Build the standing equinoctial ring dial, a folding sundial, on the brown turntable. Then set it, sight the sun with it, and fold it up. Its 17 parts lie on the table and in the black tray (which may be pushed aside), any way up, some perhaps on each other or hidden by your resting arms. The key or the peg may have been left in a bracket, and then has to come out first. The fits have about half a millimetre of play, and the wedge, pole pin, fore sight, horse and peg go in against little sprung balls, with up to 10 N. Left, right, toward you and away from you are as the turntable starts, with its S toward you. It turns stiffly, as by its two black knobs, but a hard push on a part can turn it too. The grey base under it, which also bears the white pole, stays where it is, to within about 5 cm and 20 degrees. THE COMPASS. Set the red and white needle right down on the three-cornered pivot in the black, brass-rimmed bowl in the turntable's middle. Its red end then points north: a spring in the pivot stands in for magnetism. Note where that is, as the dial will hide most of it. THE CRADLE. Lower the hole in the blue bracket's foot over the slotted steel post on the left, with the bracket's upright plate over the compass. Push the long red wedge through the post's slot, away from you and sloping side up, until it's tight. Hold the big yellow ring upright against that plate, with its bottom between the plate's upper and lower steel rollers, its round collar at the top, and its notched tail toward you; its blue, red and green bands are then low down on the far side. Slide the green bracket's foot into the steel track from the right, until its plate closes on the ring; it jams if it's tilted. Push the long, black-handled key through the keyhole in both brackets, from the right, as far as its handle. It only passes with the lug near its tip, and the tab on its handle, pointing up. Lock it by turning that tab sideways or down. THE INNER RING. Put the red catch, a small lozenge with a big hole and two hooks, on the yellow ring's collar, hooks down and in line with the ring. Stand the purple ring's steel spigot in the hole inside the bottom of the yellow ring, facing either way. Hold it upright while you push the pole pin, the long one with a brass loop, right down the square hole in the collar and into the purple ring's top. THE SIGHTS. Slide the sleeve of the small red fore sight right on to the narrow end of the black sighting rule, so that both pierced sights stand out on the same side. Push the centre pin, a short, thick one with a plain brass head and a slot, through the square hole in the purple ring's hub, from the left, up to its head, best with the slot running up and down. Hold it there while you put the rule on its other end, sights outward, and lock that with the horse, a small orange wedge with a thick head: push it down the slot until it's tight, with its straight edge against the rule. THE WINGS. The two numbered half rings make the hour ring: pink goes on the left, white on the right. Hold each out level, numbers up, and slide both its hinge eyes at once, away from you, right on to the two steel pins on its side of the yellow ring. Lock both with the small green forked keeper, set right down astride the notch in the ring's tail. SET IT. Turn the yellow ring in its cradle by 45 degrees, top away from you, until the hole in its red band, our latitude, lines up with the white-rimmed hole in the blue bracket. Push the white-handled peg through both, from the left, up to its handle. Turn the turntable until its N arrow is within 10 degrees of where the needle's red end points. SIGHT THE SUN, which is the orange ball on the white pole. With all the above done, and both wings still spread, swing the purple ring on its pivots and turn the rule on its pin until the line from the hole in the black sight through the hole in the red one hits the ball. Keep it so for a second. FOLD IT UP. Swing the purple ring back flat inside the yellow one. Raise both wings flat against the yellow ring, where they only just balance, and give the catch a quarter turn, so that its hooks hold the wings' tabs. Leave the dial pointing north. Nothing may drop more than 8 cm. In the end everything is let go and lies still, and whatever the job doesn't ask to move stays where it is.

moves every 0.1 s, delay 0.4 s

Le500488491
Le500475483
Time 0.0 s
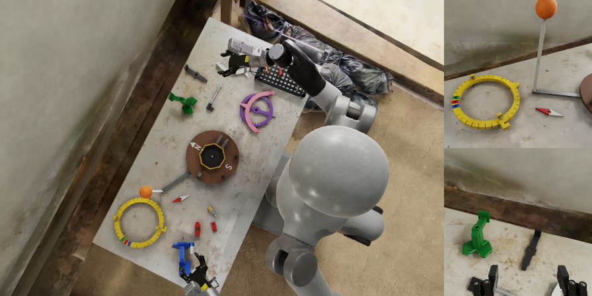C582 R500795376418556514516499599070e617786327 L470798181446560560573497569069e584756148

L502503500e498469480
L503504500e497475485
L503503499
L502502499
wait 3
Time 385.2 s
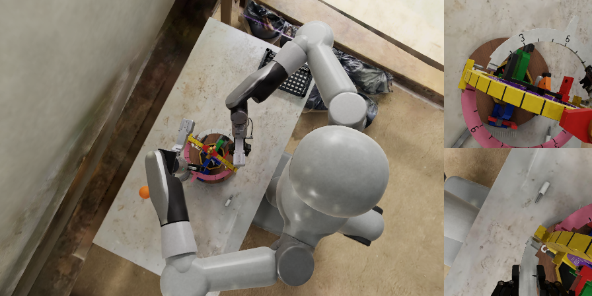C582 R521805279505584445400506500020e575738369 L476790270527596504594474477035e479705195

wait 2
R499499499
R498499500
R497499500
R497499501
R498499501
R497499501
R497499501
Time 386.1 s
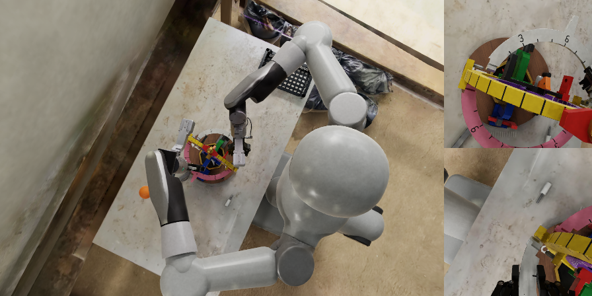C582 R520805279506584446400506499021e574738368 L476790270527596504594474477035e479705195

R496500500
R496500501
R497501502
R497500503
R497500503
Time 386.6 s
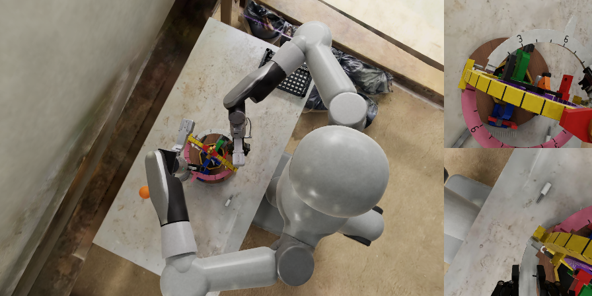C582 R520805279507584445400507498021e573738368 L476790270527596504594474477035e479705195

R497500504
R496499504
R495499504
R495499503
R494499503
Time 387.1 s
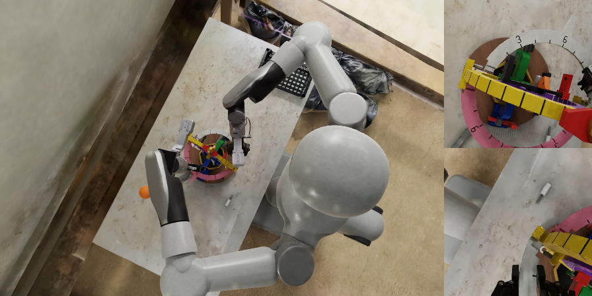C582 R520805279507583445400507498021e573738368 L476790270527596504594474477035e479705195

R493500502e497494500
R492501504500502502490e500494501
R492503507499501504490
R493502507500501503490
R494501506
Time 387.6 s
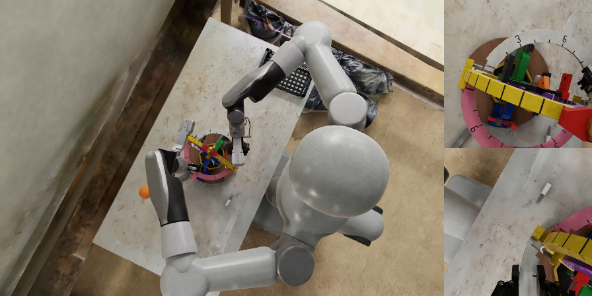C582 R519805279507583445400507497021e573738368 L476790270527596504594474477035e479705195

R494501505
R493501505
R494501505
R495500503
R495500503
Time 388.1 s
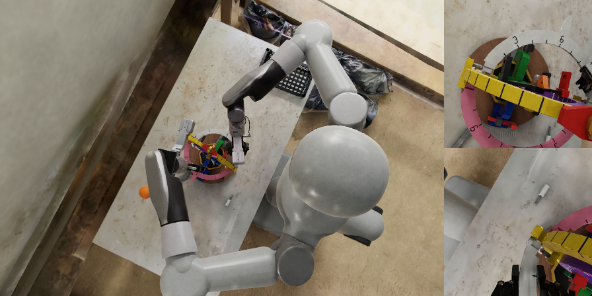C582 R519805279506582444400505497021e573737368 L476790270527596504594474477035e479705195

R495500503
R496500503
R496500503
R496500503
R496500503
R496500503
R496500503
R496500503
R496500502
R497500502
R497500502
R497500502
R497500502
R497500502
R497500502
R497500502
R498500501
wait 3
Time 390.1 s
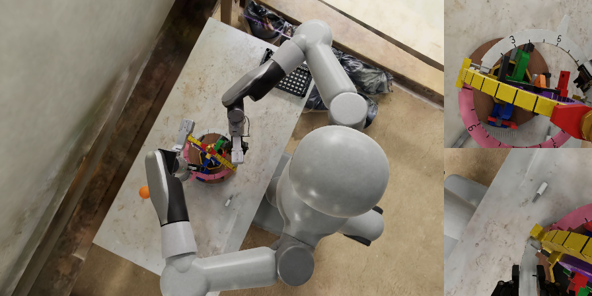C582 R518805280505583444400505498020e573736368 L476790270527596504594474477035e479705195

R501499499499501499490
R504498498
R506497496499500497490
R508497495499500497490
R507498496
R507498496
R506499496
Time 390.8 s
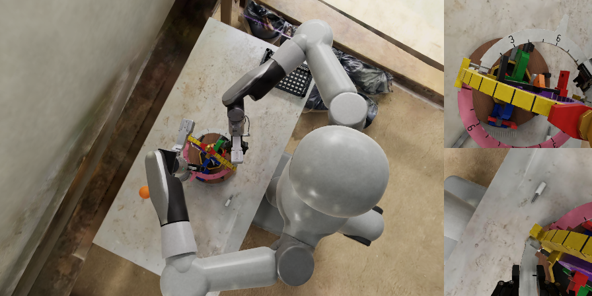C582 R518805280505583444400505499020e574736369 L476790270527596504594474477035e479705195

R506499496
R506499496
R506499496
R506499496
R505500497
R505500497
R504500497
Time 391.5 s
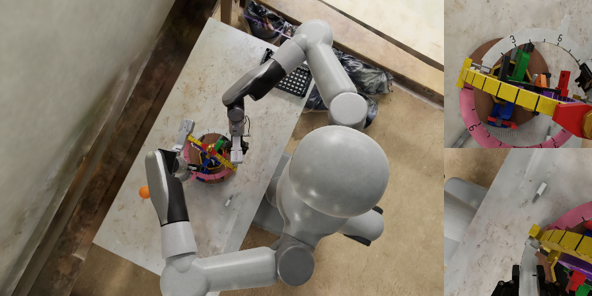C582 R518804280505583444400506500020e574736369 L476790270527596504594474477035e479705195

R504500498
R504500498
R504500498
R503500498
R503500498
R503500498
R503500498
R503500498
R503500498
R502500498
R502500498
R502500498
R501500498
R501500498
R501500498
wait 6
R502501498501500502490
R503502497503500504490
R504500498503500503490
R503499499
hold
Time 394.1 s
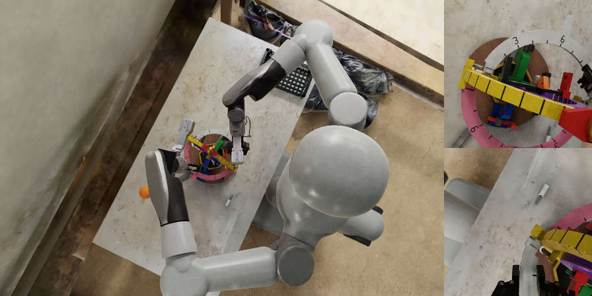C582 R519804279506582444400507500020e574736369 L476790270527596504594474477035e479705195

hold
hold
L505503494504498498500
L511506487508497496500
L516511474514493491500
